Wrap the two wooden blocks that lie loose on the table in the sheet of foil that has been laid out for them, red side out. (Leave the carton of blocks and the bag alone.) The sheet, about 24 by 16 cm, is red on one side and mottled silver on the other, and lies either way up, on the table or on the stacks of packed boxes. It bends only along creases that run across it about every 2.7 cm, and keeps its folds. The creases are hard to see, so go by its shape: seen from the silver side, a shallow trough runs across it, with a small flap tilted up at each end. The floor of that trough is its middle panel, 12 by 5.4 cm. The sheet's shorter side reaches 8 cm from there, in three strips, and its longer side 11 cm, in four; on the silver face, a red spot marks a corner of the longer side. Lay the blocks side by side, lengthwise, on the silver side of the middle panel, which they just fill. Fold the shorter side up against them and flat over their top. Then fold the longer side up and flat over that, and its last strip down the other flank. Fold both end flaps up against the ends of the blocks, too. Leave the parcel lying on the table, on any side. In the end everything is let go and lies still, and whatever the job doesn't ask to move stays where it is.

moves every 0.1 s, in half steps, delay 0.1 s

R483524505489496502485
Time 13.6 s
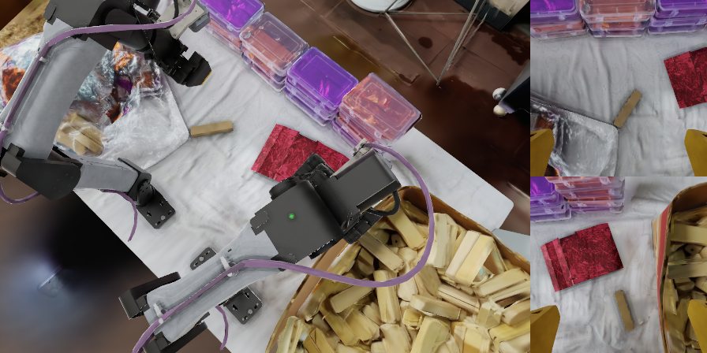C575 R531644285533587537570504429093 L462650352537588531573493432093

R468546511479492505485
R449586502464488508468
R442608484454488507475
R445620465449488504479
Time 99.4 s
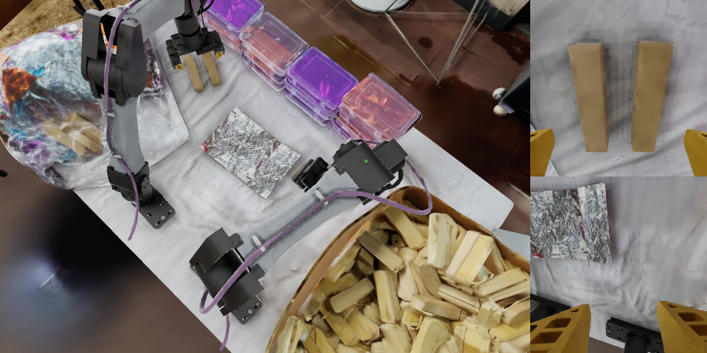C575 R522674294474594523571535439046 L454711391501600503592498540092

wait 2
L502520500
L502538500500502500500
L502556500
L503570505
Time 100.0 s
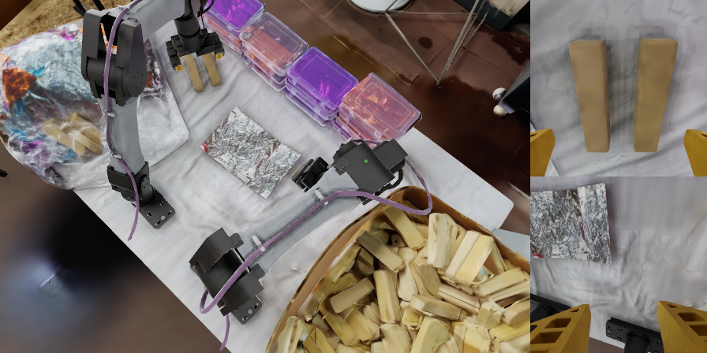C575 R522674294474594523571535439046 L454713390500600502592499540092

L506570511
L506570513
L506554511
L506538511
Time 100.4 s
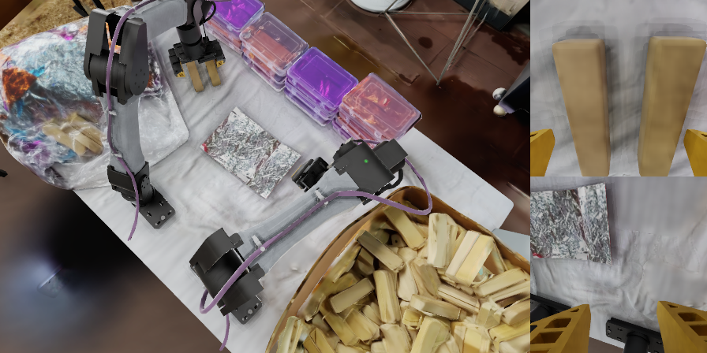C575 R522674294474594523571535439046 L454719390500600502592499540092

L506528511
L505526507
L503526505500502500460
L503526505500502502460
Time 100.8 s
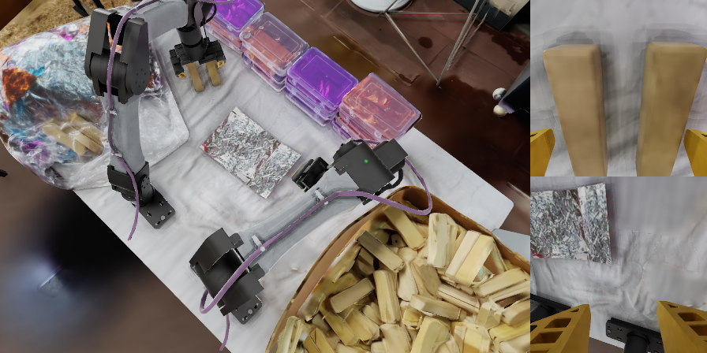C575 R522674294474594523571535439046 L454720391501600503592498540083

L502524502498502502469
L502516500498500502489
L502512500500500500490
L502510500500500500491
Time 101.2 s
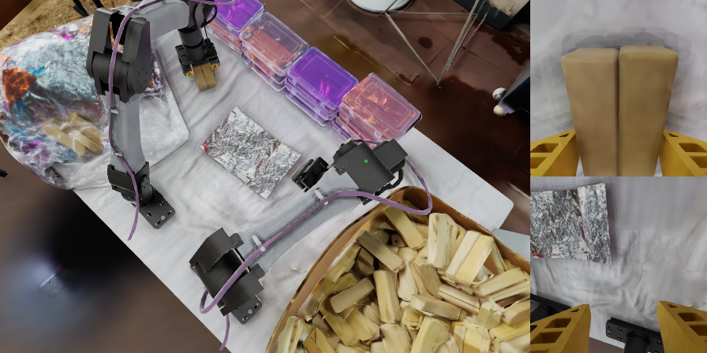C575 R522674294474594523571535439046 L454722391501600503592498540052

L502510500500500500491
L507484481
L514456464
L536436427498520502490
L556414394500538502490
L570404374502554500490
L570400374505564497490
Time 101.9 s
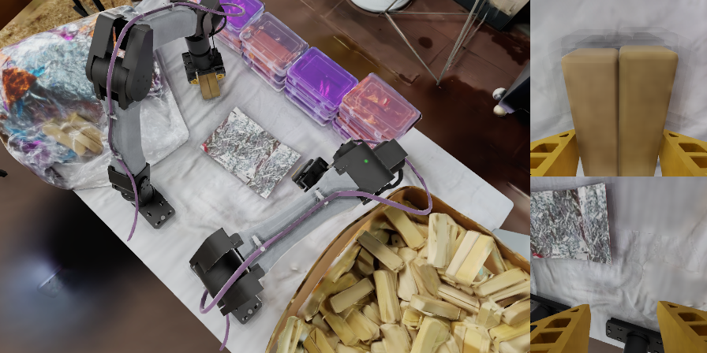C575 R522674294474594523571535439046 L460719380500600500596500528051

L567412375505568497490
L564428373502568498490
L564440369500570500490
L565444367500570500490
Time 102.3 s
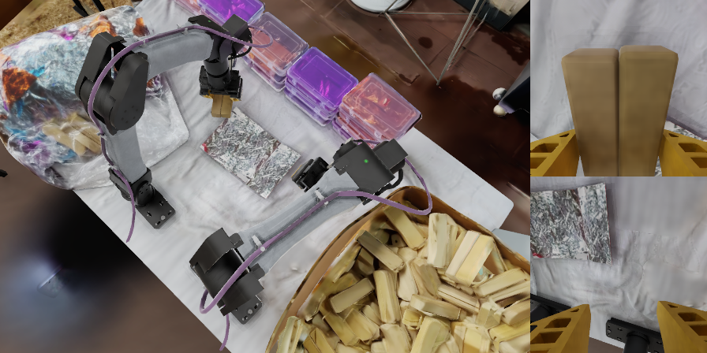C575 R522674294474594523571535439046 L474710360501600501600499492051

L564446371502568498490
L562450370502566498490
L554454383502554498490
L546460396502542498490
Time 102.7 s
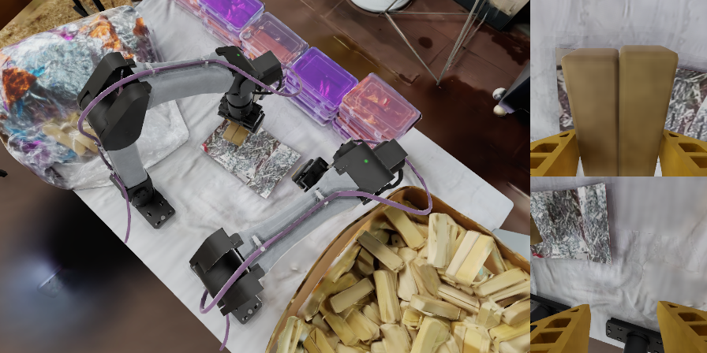C575 R522674294474594523571535439046 L487707338501600500589499454051

L531464422503522496490
L526468441503508496490
L513468470
L504468487503492496490
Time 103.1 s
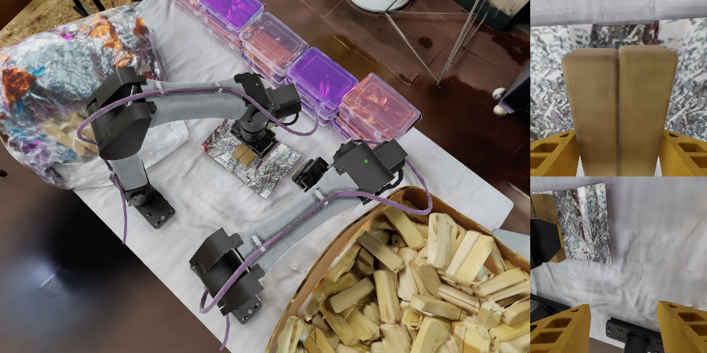C575 R522674294474594523571535439046 L493707325501600500580499439051

L500468498503490496490
L498468502503492496490
L498468502503494496490
L498468502503494496490
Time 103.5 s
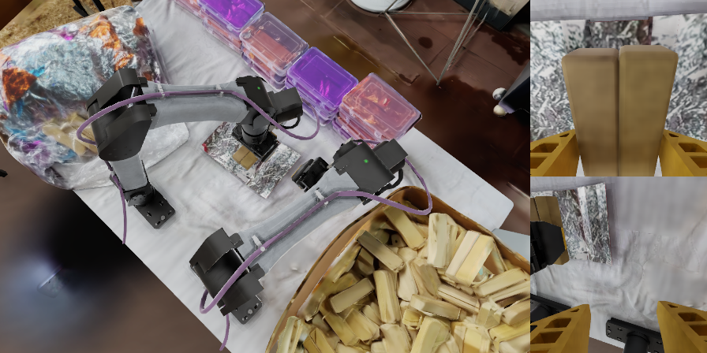C575 R522674294474594523571535439046 L493707324500600500580499440051

L500468500503494494490
L504470503503496494490
L506476503503498494490
L504488501
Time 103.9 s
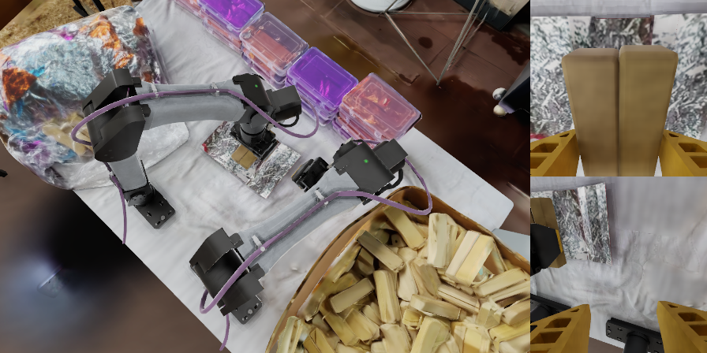C575 R522674294474594523571535439046 L493704324502600500582499442051

L500498500
hold
hold
hold
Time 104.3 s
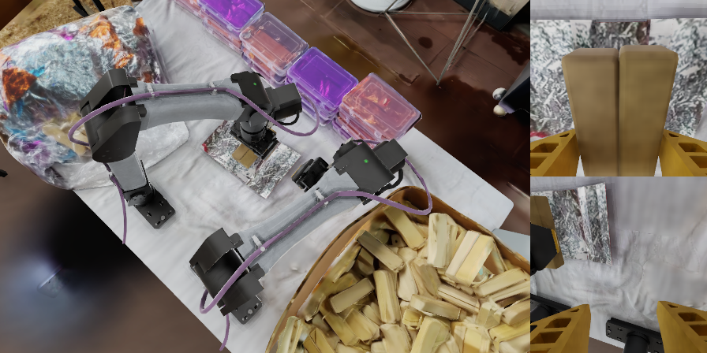C575 R522674294474594523571535439046 L493703324502600501582498443051

hold
L500530498
L501560496500498500490
L501588494
L501608494
L508602499
L510592502
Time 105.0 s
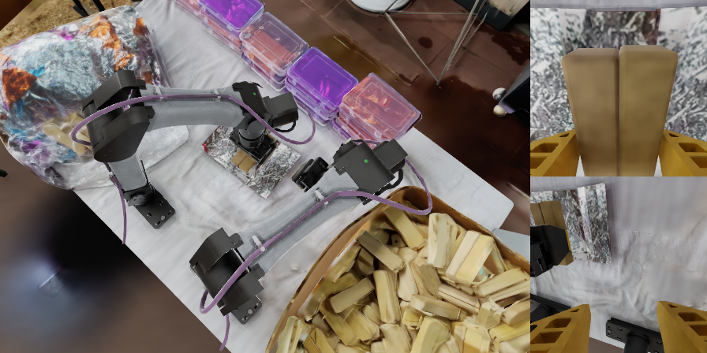C575 R522674294474594523571535439046 L492711323502600500582499443051

L512564504
L508544501
L504534501
L496534497
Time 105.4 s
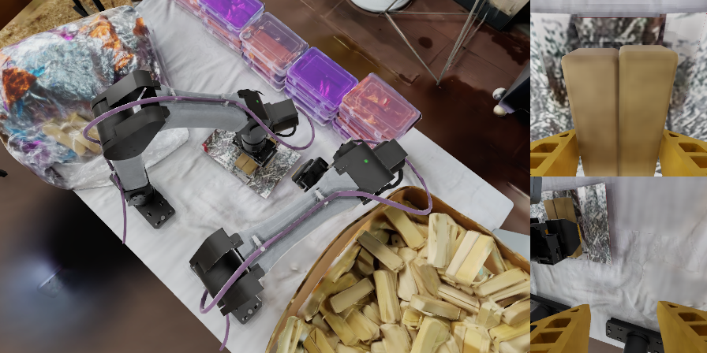C575 R522674294474594523571535439046 L494717323504600501582497443051

L492534497
L490534496
L492528497499500506514
L496516497500500502510
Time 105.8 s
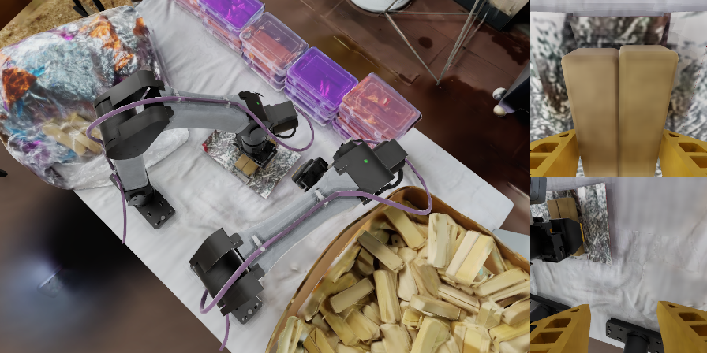C575 R522674294474594523571535439046 L493720323503600501582498443053

L502506500500500500507
hold
hold
hold
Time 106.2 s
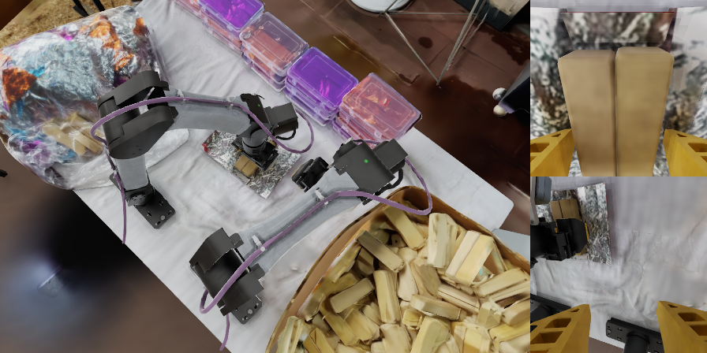C575 R522674294474594523571535439046 L493721323503600501582498443061

hold
L498492500
L498486500
L498472500500500500516
L498458500500500500516
L500436500500500500509
L504414503
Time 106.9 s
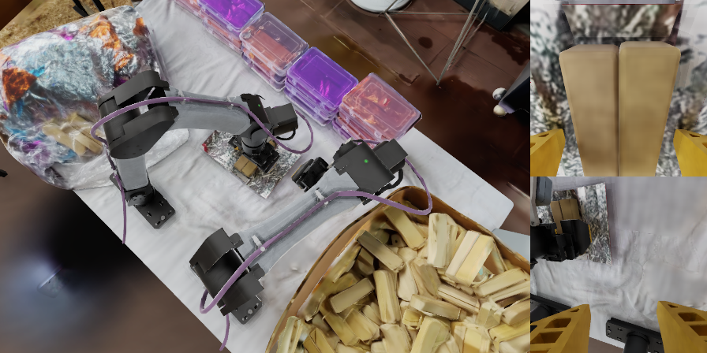C575 R522674294474594523571535439046 L492720323500600500582500443077

L506420503
L502436500
L501452506494536497500
L508458513488572498500
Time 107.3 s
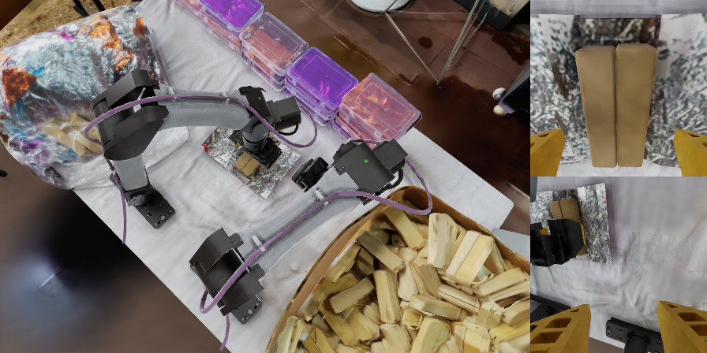C575 R522674294474594523571535439046 L493714323501600500581499442077

L520460524483604495506
L522474528478620496506
L514494523474628500506
L509502518471634501500
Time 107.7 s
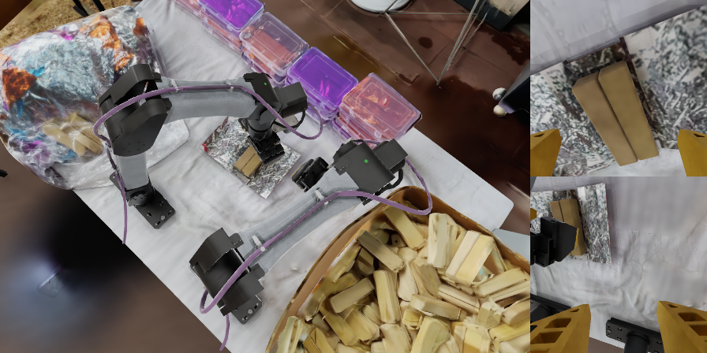C575 R522674294474594523571535439046 L498711329501600493544493410084

L510500516472636499500
L510498516470636497500
L504502511470636499505
L501510508470634499505
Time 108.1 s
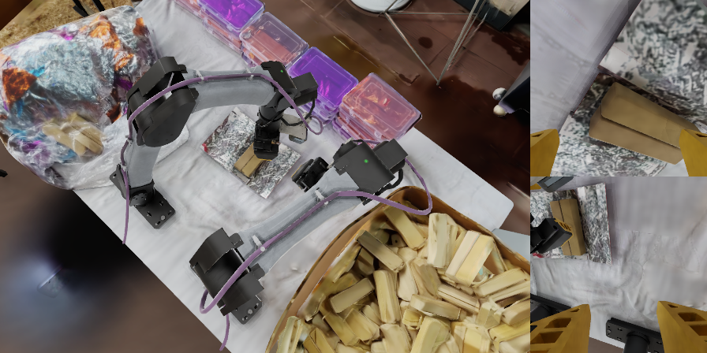C575 R522674294474594523571535439046 L501714334493599484483483403087

L490504500475598502500
L485494495481562503500
L483484495486534502500
L487482496489518502500
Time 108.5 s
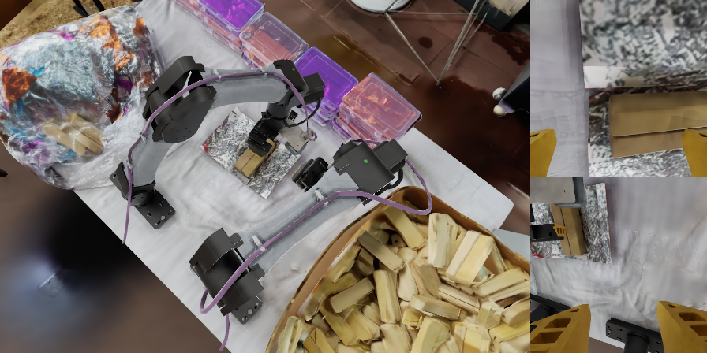C575 R522674294474594523571535439046 L501716334486597481449476418090

L488484498491510503500
L490484498491506503500
L490488496493504503500
L493494495493502503500
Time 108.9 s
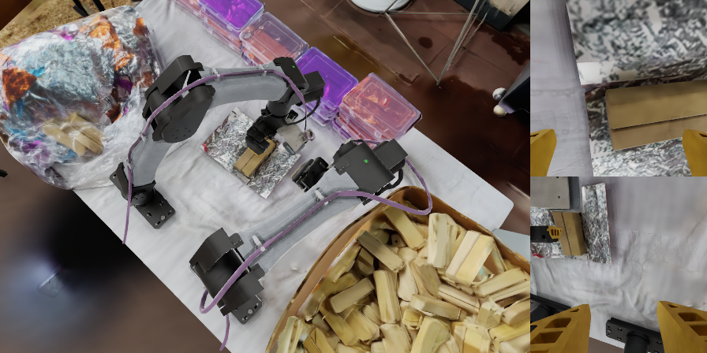C575 R522674294474594523571535439046 L501715335485597480445475420090

L495498493
L499500496
hold
hold
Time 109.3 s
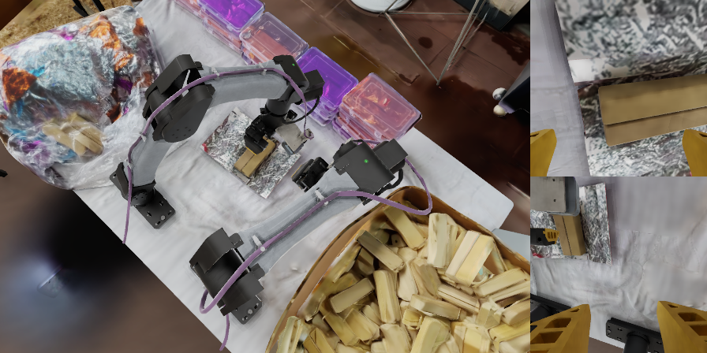C575 R522674294474594523571535439046 L500714334484596478445472422090

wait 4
L500512502
L500526502
L499538504
L497548504
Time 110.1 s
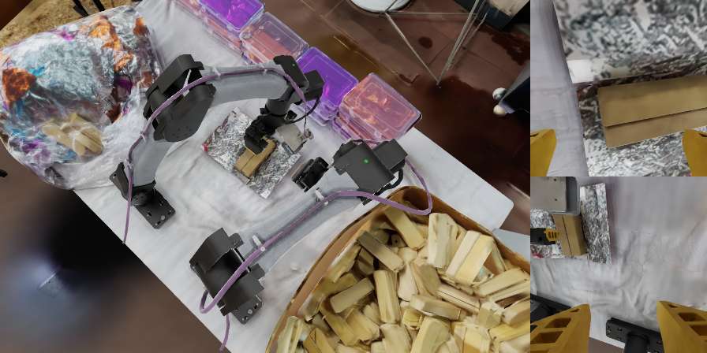C575 R522674294474594523571535439046 L500715334483596477445472422090

L495550503
L497546504
L501534504
L502524502
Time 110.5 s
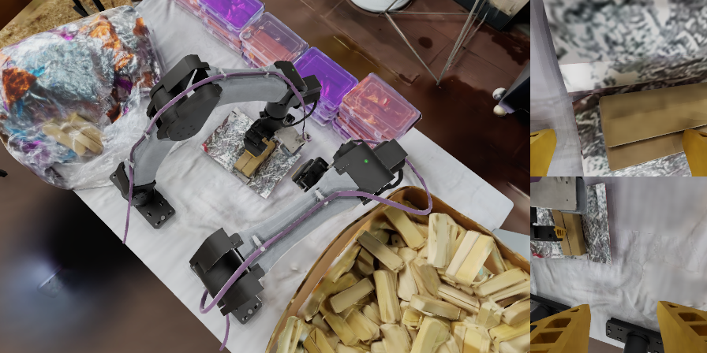C575 R522674294474594523571535439046 L499720334483596476446471421090

L502522502
L502522502
L496522497500502498488
L493522493496502501488
L493520491498502500484
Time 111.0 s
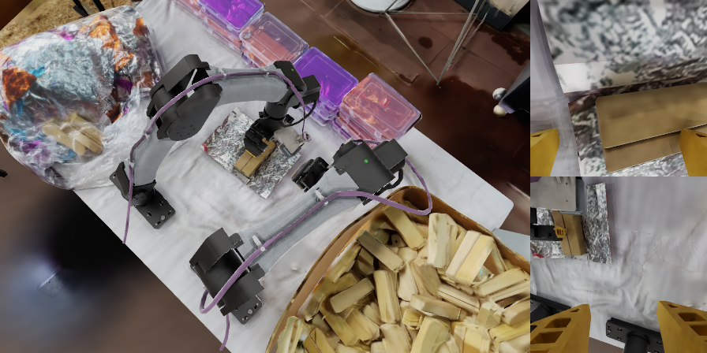C575 R522674294474594523571535439046 L498720334482595474446469422082

L495520493502502498490
L495518493504502499486
L495518495507502497490
L494518497504502499487
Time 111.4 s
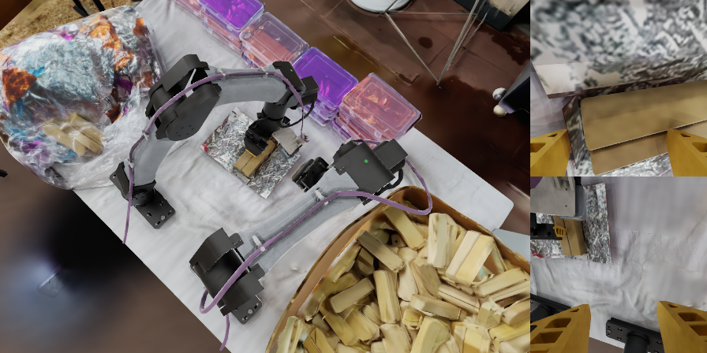C575 R522674294474594523571535439046 L497720332482594472447466422062

L494520497504502501490
L494520497504502501493
L492522497
L498522502511502498509
